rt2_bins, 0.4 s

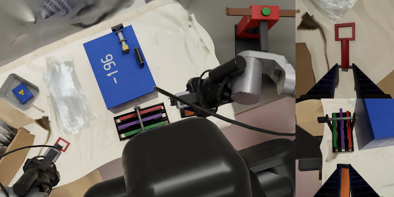R 228 -137 147, 2 54 -84, 100 -4 0, 18. L 185 357 3, 35 -9 -93, -74 -64 -22, 36. Camera 125 9 1110, 16 -5 -99, -30 -95 0

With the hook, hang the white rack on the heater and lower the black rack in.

0 128 128 128 128 128 128 213 129 128 122 128 128 128 165
